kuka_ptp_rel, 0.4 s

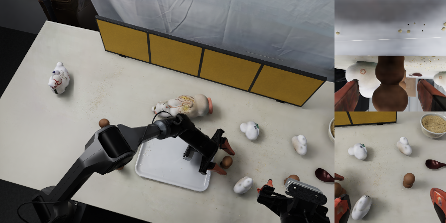R joints -7 35 -31 0 43 0, 203 -320 228, 74 -10 -66, -12 -99 2, 99. L joints -43 138 -93 -81 50 -63, 296 -171 44, -18 -83 -53, 98 -19 -3, 67. Camera -8 -48 985, 42 11 -90, 26 -97 0

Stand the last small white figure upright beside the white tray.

R: GRIP(99.6)
L: PTP_REL {A1 0.27, A2 0.17, A3 -0.12, A4 0.18, A5 0.21, A6 0.05}
L: GRIP(69.7)
